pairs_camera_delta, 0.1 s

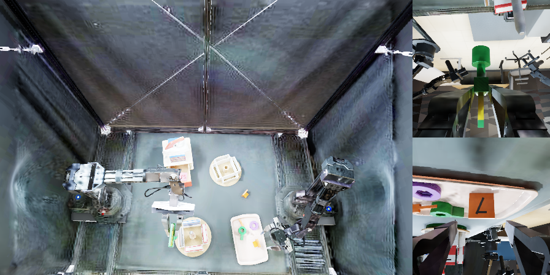R 279 482 1099, -73 51 45, 33 85 -41, 56. L -124 348 856, -5 98 17, 100 6 -2, 15. Camera 1256, 2 -44 -90

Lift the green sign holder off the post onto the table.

R: position x=+0 y=+0 z=+0 grip=-1 | L: position x=-22 y=+13 z=+16 rotation rx=-0.1 ry=+1.1 rz=+2.1 grip=-15
